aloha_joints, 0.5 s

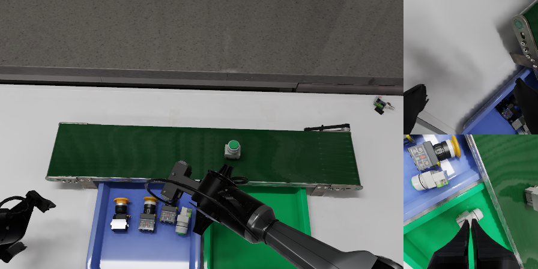R joints 51 99 -70 -16 59 -6, 267 -44 126, 29 -4 -96, 87 -41 28, 0. L joints 33 76 -32 -28 46 -2, 216 334 93, 31 -19 -93, 75 -56 36, 99. Camera 17 -7 871, 48 -1 -88, 1 -100 2
[0.584, 1.329, -0.558, -0.495, 0.804, -0.036, 0.99, 0.891, 1.735, -1.227, -0.280, 1.022, -0.105, 0.00]

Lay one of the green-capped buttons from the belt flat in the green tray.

[0.584, 1.329, -0.558, -0.495, 0.804, -0.036, 1.00, 1.015, 1.815, -1.235, -0.302, 1.014, -0.820, 0.42]
